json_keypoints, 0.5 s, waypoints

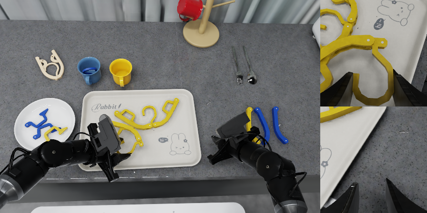R 253 -245 69, 62 27 -74, 49 -87 9, 29. L 223 46 69, 29 -64 -71, -91 -41 -1, 46. Camera 12 -16 745, 45 -7 -89, -5 -100 6
{"right": {"points": [178.6, -277.3, 157.5, 240.7, -224.2, 66.2, 264.5, -266.5, 70.8]}, "left": {"points": [187.5, 122.1, 155.1, 192.9, 32.3, 69.1, 252.9, 59.4, 69.8]}}

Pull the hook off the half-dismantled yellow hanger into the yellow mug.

{"right": {"points": [194.0, -110.2, 191.6, 235.3, -32.5, 106.5, 271.1, -65.9, 107.4]}, "left": {"points": [187.6, 122.2, 155.3, 213.3, 41.5, 69.5, 232.8, 50.3, 69.8]}}
